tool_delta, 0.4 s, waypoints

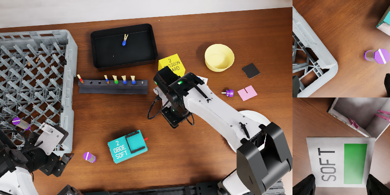R 101 812 241, 6 100 0, 79 -4 62, 55. L -283 761 126, 25 87 42, 84 2 -54, 92. Camera 915, -1 93 36, 100 1 0

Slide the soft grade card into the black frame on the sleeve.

R510466471497507453495 L500500501500500500499
